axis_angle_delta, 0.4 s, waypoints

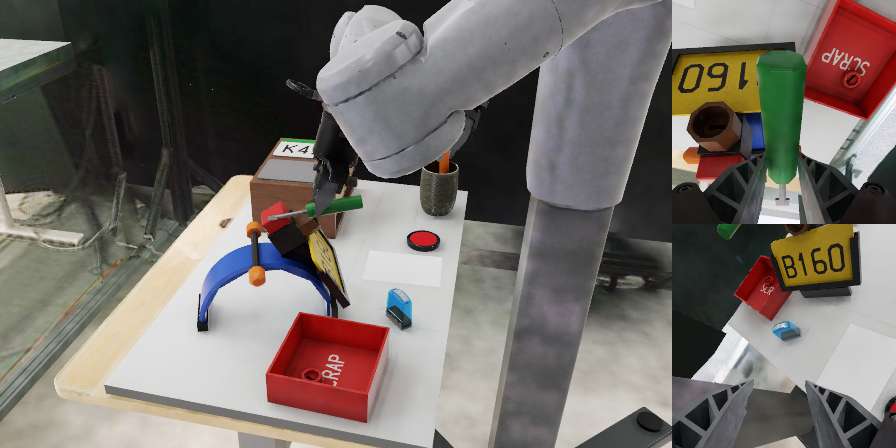R 181 -183 239, 18 69 -70, 53 -67 -52, 36. L 360 60 235, 30 10 -95, -32 95 0, 20. Camera 131 865 680, 20 -85 -49, -97 -23 0

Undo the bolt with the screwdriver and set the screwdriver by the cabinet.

right position: 1.7 4.4 1.8; rotation: 0.55 0.54 -0.64 27.9; gripper: 3.7
left position: -3.8 -6.1 1.3; rotation: -0.96 0.27 0.05 10.1; gripper: 0.0
